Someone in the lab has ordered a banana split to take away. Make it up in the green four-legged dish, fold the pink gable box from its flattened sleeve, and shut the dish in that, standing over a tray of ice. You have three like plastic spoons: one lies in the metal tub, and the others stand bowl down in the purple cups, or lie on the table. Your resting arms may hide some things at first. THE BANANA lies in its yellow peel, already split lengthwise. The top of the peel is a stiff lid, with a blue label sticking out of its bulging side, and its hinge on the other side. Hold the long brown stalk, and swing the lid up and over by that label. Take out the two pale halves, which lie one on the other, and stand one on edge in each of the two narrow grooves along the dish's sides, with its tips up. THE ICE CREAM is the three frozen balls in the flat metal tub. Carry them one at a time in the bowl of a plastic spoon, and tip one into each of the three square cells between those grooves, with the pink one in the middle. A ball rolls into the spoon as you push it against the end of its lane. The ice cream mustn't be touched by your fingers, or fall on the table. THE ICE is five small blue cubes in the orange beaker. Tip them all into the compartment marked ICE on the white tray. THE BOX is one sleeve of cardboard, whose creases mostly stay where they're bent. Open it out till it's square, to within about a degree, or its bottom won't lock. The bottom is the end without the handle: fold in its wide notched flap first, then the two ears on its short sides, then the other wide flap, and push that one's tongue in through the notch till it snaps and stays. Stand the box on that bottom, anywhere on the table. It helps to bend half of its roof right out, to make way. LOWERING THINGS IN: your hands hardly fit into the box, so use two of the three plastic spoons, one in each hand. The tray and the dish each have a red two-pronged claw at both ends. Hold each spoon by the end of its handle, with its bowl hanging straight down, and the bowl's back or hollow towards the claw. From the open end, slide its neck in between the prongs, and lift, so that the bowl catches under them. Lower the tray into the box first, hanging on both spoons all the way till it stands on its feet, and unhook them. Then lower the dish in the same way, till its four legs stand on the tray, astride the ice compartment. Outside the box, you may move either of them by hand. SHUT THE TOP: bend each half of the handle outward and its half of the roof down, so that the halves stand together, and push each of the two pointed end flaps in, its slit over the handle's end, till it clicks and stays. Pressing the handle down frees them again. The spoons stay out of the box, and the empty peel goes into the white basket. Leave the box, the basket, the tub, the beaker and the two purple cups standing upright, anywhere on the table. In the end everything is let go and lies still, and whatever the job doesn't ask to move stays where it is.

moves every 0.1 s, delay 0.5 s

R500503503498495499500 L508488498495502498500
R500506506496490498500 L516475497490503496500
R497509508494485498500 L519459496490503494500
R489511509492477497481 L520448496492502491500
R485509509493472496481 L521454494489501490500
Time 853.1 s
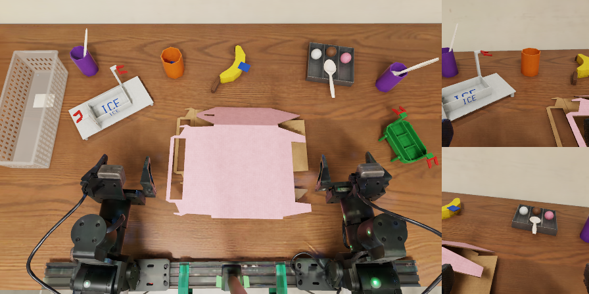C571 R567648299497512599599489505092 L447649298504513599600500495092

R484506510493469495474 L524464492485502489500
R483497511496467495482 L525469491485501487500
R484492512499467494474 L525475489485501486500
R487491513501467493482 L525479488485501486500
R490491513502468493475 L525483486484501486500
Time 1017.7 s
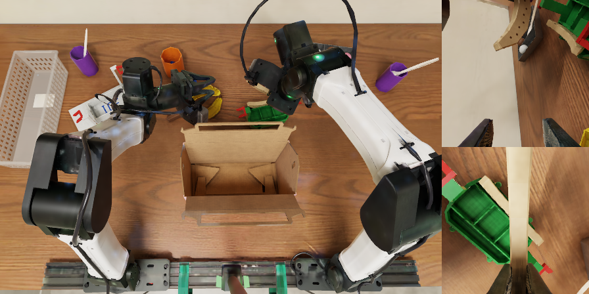C571 R535658339492594532541473587011 L494655346588525541492592461036

R506507487500471496490 L479509503482483503500
R505508488500473497490 L479508503482483503500
R504511488500476497490 L480506504483483503500
R502517488500483498490 L481502507484483503500
R500520490500489500490 L481498510485483503500
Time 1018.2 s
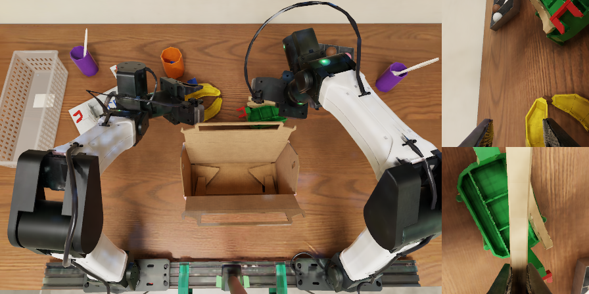C571 R539664337489596526504474596011 L485662343575546547498573432036

R500515490499493501490 L480496512486483504500
R500509490498496501490 L480497512486483504500
R499506492498498501490 L480498511486483504500
R499505492 L480501511485482504500
R499505492 L480505510484482503500
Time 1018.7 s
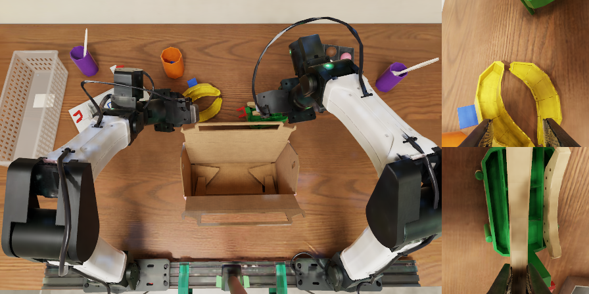C571 R541667336488596525480473594011 L478670338564564544508550414036

R499505492 L480508510483483503500
R499504494 L481513509483484503500
R499500497 L484514509485486503500
R499498498 L487511510488487503500
R500498499 L492508511492491502500
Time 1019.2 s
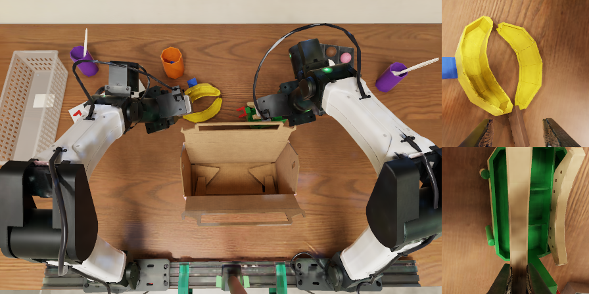C571 R541669335487596524476473593011 L470671336551578537524529407036

R500497500 L493507511494492502500
R500496501 L493508510493493501500
R500496501 L492509509492493501500
R500496501 L493508510494494501500
R500497501 L494508510495494501500
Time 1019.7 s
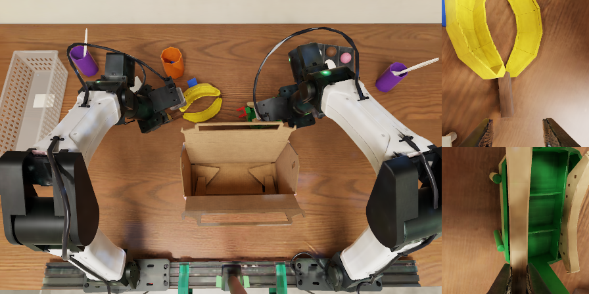C571 R541671333486597522476476594011 L464674335541587527539510408036

L495507509494494501500
L496507510495495501500
L497506511498496501500
L499505511
L499505510
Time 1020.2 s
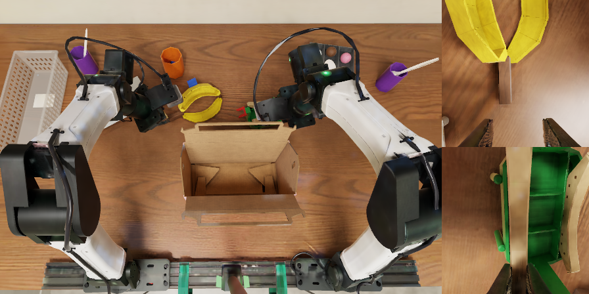C571 R540671333486596522476475594011 L461675334537590521546502411036

L500505510
L500505510
L500504509
L500502507
L500500505
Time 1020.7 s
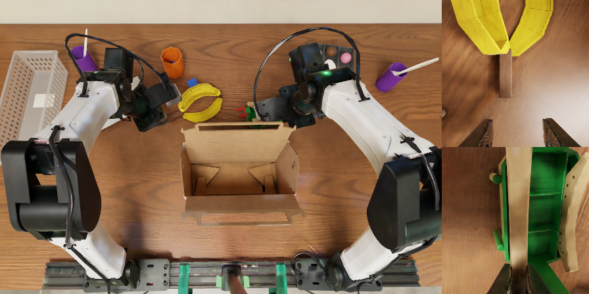C571 R540671333486596522476475594011 L460676334536591519549499413036

L501499503
hold
hold
hold
hold
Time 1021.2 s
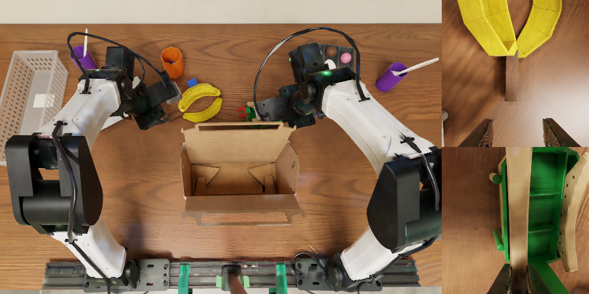C571 R540671333486596522476475594011 L460677336535592519550499413036

hold
R501504501
R502509503
R502514502
R503520500
R502521498497500499490
R502522497496500499490
R502521494495500499490
R503520491495500499490
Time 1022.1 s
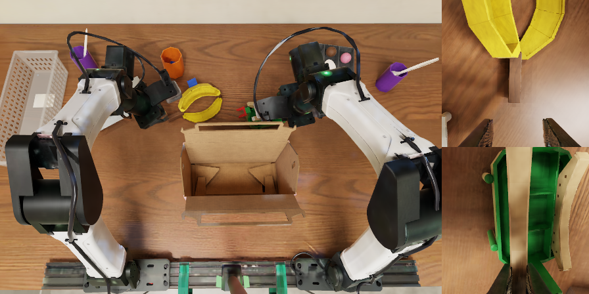C571 R540671335485596525476472593011 L460677336535591520550499413036

R503519492491500498490
R502517494488500497490
R501515499487499497490
R499511505489499497490
R499509506490500497490
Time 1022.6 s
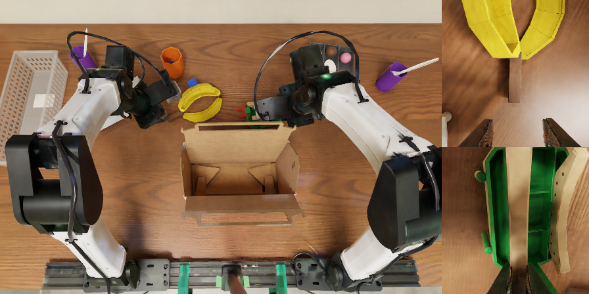C571 R540672336485595527476470592011 L460677336535591520550499413036

R499510506490500497490
R499512506489500497490
R499514506489500497490
R499513505492500498490
R499511504495500499490
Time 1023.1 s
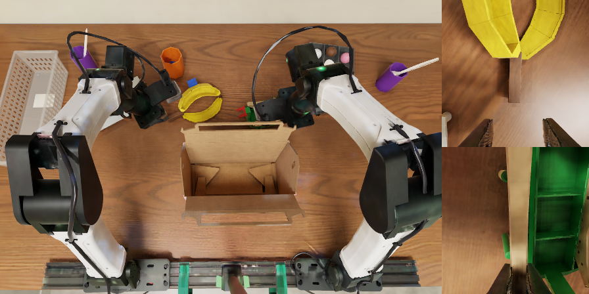C571 R541675333488598513476484596011 L460677336535591520550499413036

R500510501496500499490
R500509501
R500509501
R500509501
R500508500
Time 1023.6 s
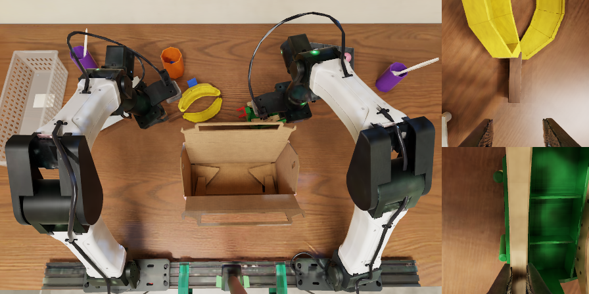C571 R541676335491600503475495597011 L460677336535591520550499413036

R500505500
hold
hold
hold
hold
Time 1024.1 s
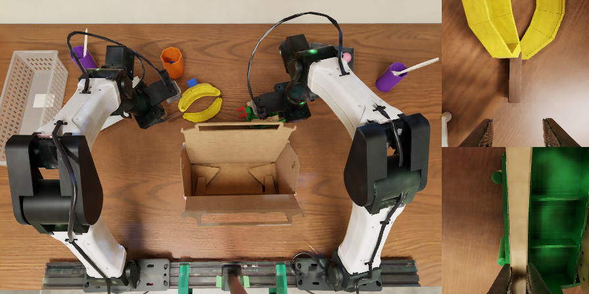C571 R541679335491600500475498597011 L460677336535591520550499413036

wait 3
R500500500500500500514
R500500500500500500509
R500500500500500500506
hold
hold
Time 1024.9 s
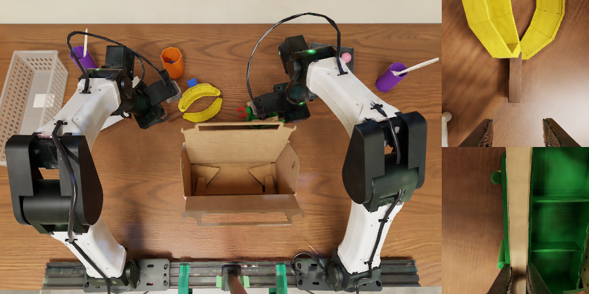C571 R541679335492600500475498597011 L460677336535591520550499413036

hold
hold
R500485500 L502510503499501500500
R500472500 L504518505
R500473503 L503517503498502500500
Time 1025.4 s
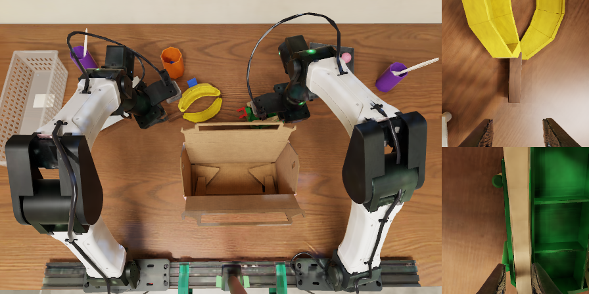C571 R541679335492600500475498597020 L460677336535591520550499413036

R499472504503500500500 L505516500
R500473501 L506513501
R500471502503500501500 L508512502
R500474503503500501500 L508512500
R500479502503500501500 L506509498
R500485502503500501500 L506510497
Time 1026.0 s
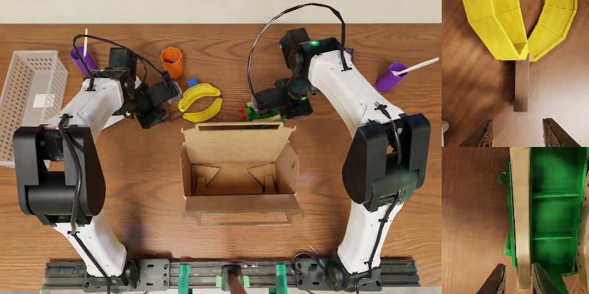C571 R541672335492600497475500597020 L460682338535592518550498413036

R500490500 L506510497
R500491500 L507512496
R500491500 L506513495497501501500
R500491500 L506514494497501501500
R500491500 L506514495
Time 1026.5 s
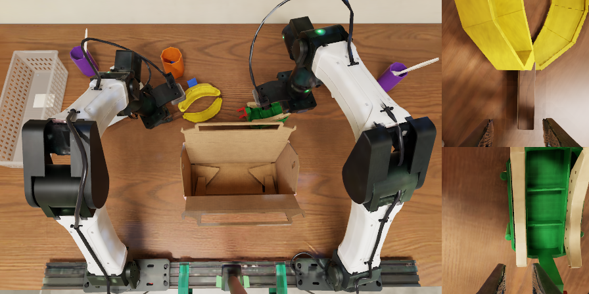C571 R541666335492600498475500597020 L461686340536591519549499413036

R500491500 L505510495
R499492500 L504508493
R499493500 L503506493
R499497500 L503506493
L503506493
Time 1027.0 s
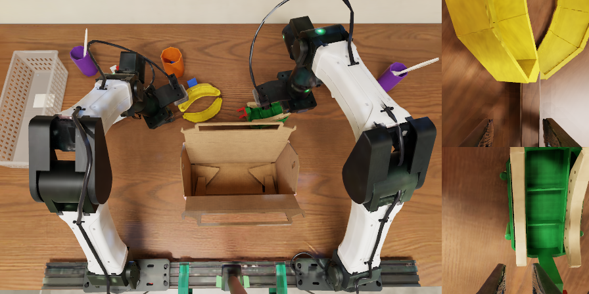C571 R541666335492600498475500597020 L463689341535591519548500412036

L503506493
L502506493
L501506493
L500505493
L500504495
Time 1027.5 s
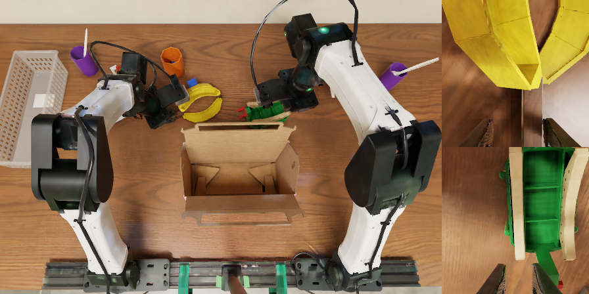C571 R541664335492600500475498597020 L463689341535592520548500412036

L500502498
L500501498
L500501498
L500501498
L500501498
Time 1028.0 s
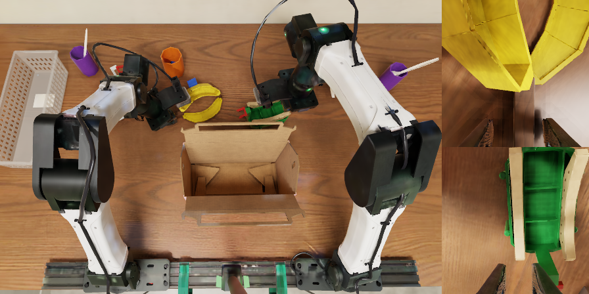C571 R541664335491600500475498597020 L464690340535592518548499412036

L500501498
L500501498
L500501498
L500501498
L500501498
L500501498499500500463
L500501498499500500463
L500501498499500500488
L500501498499500500489
L500501498499500500489
L500501498499500500489
L500501498
hold
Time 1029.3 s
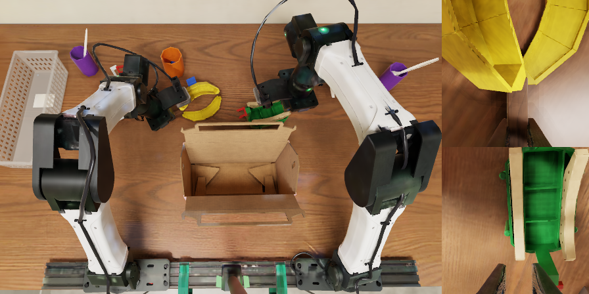C571 R541664335491600500475498597020 L464691340535592518548499412012

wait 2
R504500501502505501500 L498486500
R507499503503509503500 L496471500500499500490
R510499501504513505500 L495458502501498500490
R513497498503517506500 L485447512506496502490
R513495497503518506500 L477438521510493502490
R511495497503518506500 L473431527514492502490
R508498496501513505500 L476440530515493501490
R508499495501514505500 L473442527514492502490
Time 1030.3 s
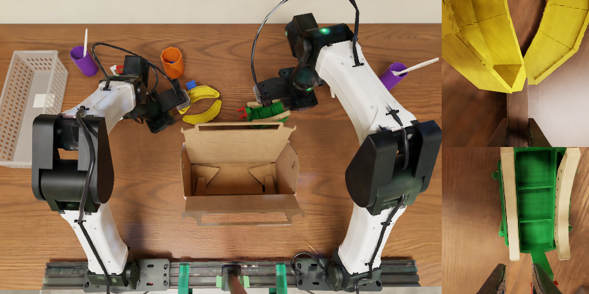C571 R542664337489599504479494598020 L464690335536593510548490413012

R509500497502515506500 L469444522512491502490
R511499497502517506500 L464440521512489502490
R512498497502518507500 L458438523514487503490
R511499497503519507500 L455439523514487503490
R511500496502519507500 L454443520513486504490
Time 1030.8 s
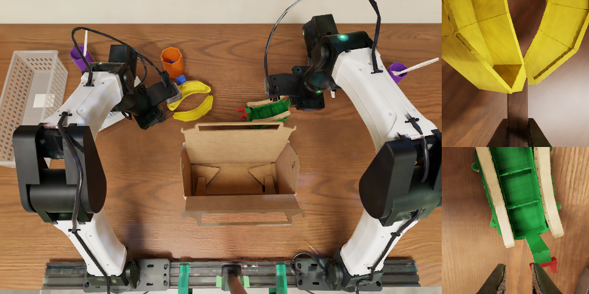C571 R545663338484598511495488599020 L458679334533594510553490416012

R511500496502519507505 L452447518512486504490
R512500497502519507505 L451448516512486505490
R512501496502519508500 L450448516512486505490
R512501496502519508500 L449450515512485506490
R512502496502519508500 L448453514512485506490
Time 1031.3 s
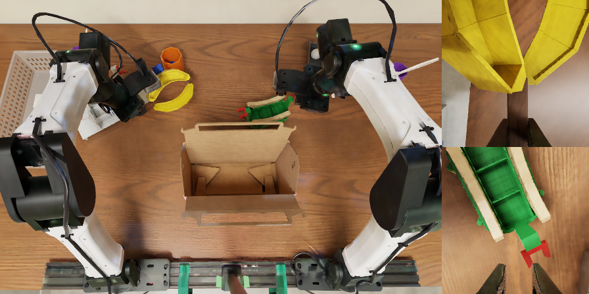C571 R549663340480595522517481597020 L444669335528595513566491425011

R511502496502518508500 L449457512510485506490
R511503496502518508500 L447460511509485506490
R511504496502519508500 L446464511509485506490
R512504496501519508500 L446471510507484506490
R512505495501519508505 L445477508506484506490
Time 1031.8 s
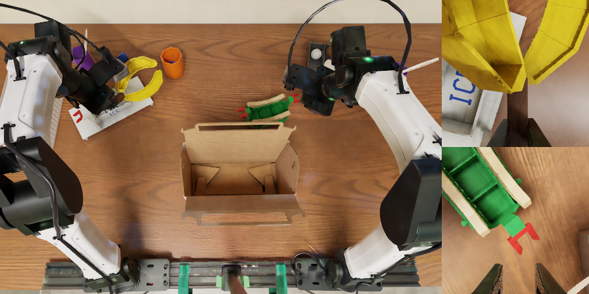C571 R553662342478592533538477590024 L428660336521596518579494438011

R513505496502519508505 L445478508505484506490
R512505496502519508500 L445478507505484506490
R513506496502519508500 L443479507506484507490
R514507496502519508500 L443481505506484507490
R515508496501519508500 L443482504505484507490
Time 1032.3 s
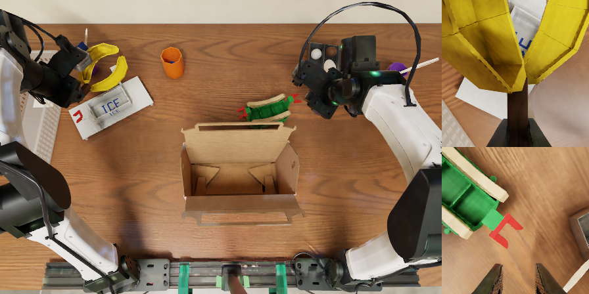C571 R557663343478587543556475579026 L410653337513596524589499454011

R515508496501520508500 L444488504505484506490
R515508496502520507500 L445493504505484507490
R516508496502520507500 L447496503505484507490
R519510496502522508506 L448500504505485507490
R521511497503525508506 L449502505506486508490
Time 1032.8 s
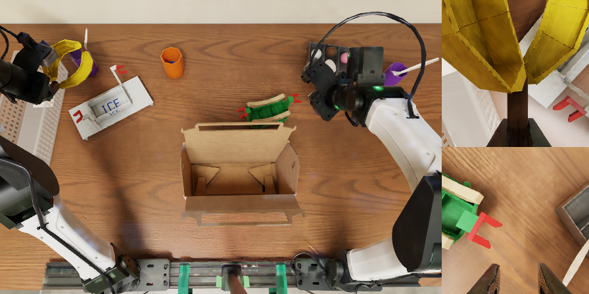C571 R560664344479583552571476566028 L394653337505597524596502470011

R517510495501520506500 L461496505506490507490
R518511495501521507500 L467493504506492507490
R520511497504523508500 L469493504505492506490
R523513497504527509500 L472493504505494506490
R524516495503528510500 L476491503505495505490
